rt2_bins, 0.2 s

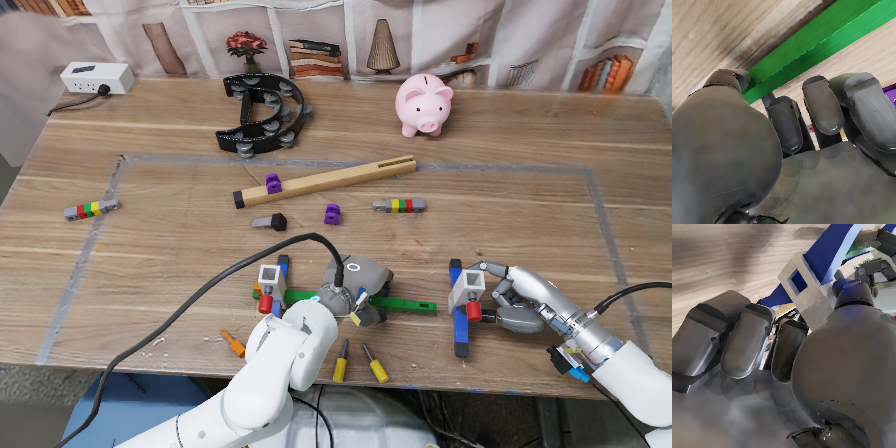R 420 -207 77, 3 87 -49, -100 4 0, 30, tips -38 -145 234, -37 -186 234, -9 -140 134, 11 -142 126, 27 -153 114. L 424 -77 29, -1 -28 -96, 100 -7 1, 16, tips -37 156 225, -37 179 225, -13 148 138, 9 151 137, 24 157 119. Camera 111 -3 786, 53 2 -85, 3 -100 0

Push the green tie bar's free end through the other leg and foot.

0 125 128 123 127 128 126 255 128 128 128 128 128 128 128 128 128 128 128 128 128 128 128 128 128 128 128 128 128 255 128 128 128 128 128 128 128 128 128 128 128 128 128 128 128
